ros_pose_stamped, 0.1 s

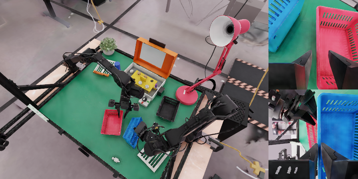R -152 -197 109, 11 90 -42, 6 -43 -90, 5. L -116 -75 61, -66 -22 -72, -48 86 18, 26. Camera -389 -344 914, 46 31 -83, 55 -83 0
right_pose: {position: {x: -0.1522, y: -0.1969, z: 0.1093}, orientation: {x: -0.842, y: 0.003, z: -0.062, w: 0.536}}
right_gripper: {position: 0.0049}
left_pose: {position: {x: -0.1162, y: -0.0749, z: 0.0608}, orientation: {x: 0.265, y: -0.889, z: 0.010, w: 0.373}}
left_gripper: {position: 0.0257}

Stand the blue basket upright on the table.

right_pose: {position: {x: -0.1532, y: -0.1965, z: 0.1084}, orientation: {x: -0.842, y: -0.003, z: -0.062, w: 0.536}}
right_gripper: {position: 0.0000}
left_pose: {position: {x: -0.1163, y: -0.0750, z: 0.0609}, orientation: {x: 0.265, y: -0.889, z: 0.010, w: 0.372}}
left_gripper: {position: 0.0260}
